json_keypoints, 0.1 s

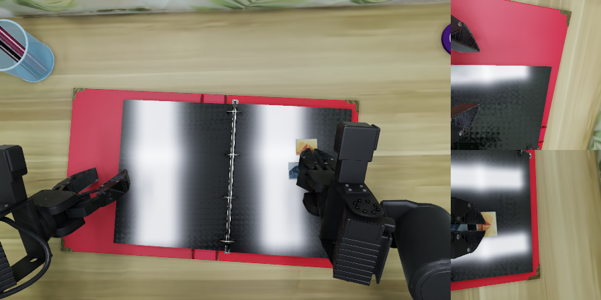R 332 -142 47, 44 5 -90, -6 -99 -8, 10. L 300 231 54, 42 -36 -83, -5 -92 38, 71. Camera 308 -8 720, 6 4 -100, 0 -100 -4
{"right": {"points": [279.4, -148.3, 154.3, 333.1, -127.6, 47.9, 331.3, -157.1, 45.4]}, "left": {"points": [249.7, 274.5, 153.9, 297.9, 189.1, 71.3, 302.3, 272.8, 37.0]}}

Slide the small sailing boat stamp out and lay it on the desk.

{"right": {"points": [290.1, -135.0, 152.7, 343.2, -124.6, 45.1, 342.0, -144.6, 44.4]}, "left": {"points": [249.4, 274.1, 153.8, 297.8, 189.0, 71.1, 302.2, 272.5, 37.0]}}
